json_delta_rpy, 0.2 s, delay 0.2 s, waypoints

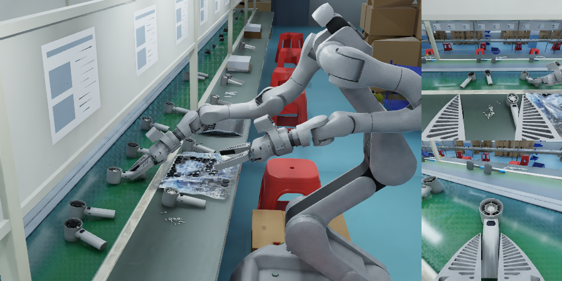R 749 -54 24, 71 40 -58, 50 -87 1, 35. L 344 257 239, 94 0 -35, -1 -100 -1, 119. Camera 157 1777 865, 13 -93 -34, -99 -14 0

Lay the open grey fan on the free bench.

{"right": {"position": {"x": -7.2, "y": 4.7, "z": 18.0}, "rotation": {"roll": -0.1, "pitch": 0.0, "yaw": -0.1}, "grip": 0.24}}
